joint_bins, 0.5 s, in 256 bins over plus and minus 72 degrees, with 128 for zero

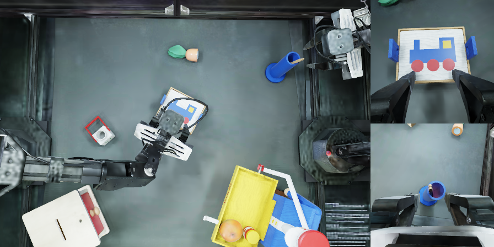R joints -84 -22 37 32 72 -106, 234 -334 182, 3 51 -86, 97 21 15, 36. L joints -7 21 16 -122 -53 72, 82 5 61, 63 -33 -71, -45 -89 1, 54. Camera -7 3 835, 11 -4 -99, -1 -100 4

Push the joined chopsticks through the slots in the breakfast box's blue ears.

132 130 131 129 122 128 139 128 128 128 128 128 128 214
